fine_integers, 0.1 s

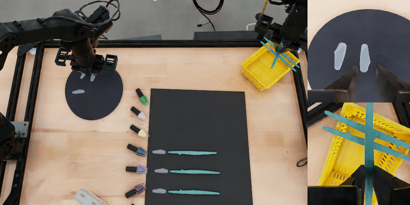R 282 -336 115, -3 -2 -100, -46 -89 3, 6. L 247 239 37, -3 1 -100, -17 -98 0, 18. Camera -192 23 887, 37 2 -93, 1 -100 -2
28191,-33627,11484,30305,-7324,-422,641,24654,23883,3687,-31255,2727,444,1840

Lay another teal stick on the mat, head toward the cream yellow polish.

28179,-33645,11487,30303,-7323,-427,174,24685,24100,3589,-31275,2616,433,1859
